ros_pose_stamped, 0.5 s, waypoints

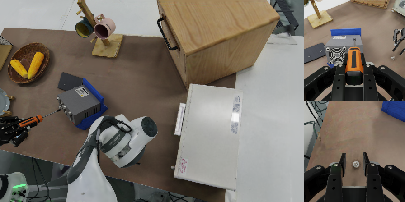R 309 -190 68, -19 68 -71, 98 12 -15, 31. L 324 57 273, 68 -47 -57, -59 -81 -3, 25. Camera 254 -572 924, 31 24 -92, 20 -96 -18
right_pose: {position: {x: 0.3093, y: -0.1899, z: 0.0684}, orientation: {x: -0.635, y: -0.671, z: -0.198, w: 0.328}}
right_gripper: {position: 0.0311}
left_pose: {position: {x: 0.3237, y: 0.0568, z: 0.2732}, orientation: {x: 0.840, y: -0.280, z: 0.447, w: 0.129}}
left_gripper: {position: 0.0253}

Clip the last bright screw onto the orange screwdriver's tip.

right_pose: {position: {x: 0.3171, y: -0.1908, z: 0.0606}, orientation: {x: -0.582, y: -0.718, z: -0.237, w: 0.298}}
right_gripper: {position: 0.0310}
left_pose: {position: {x: 0.3207, y: 0.0592, z: 0.2713}, orientation: {x: 0.841, y: -0.277, z: 0.446, w: 0.127}}
left_gripper: {position: 0.0000}
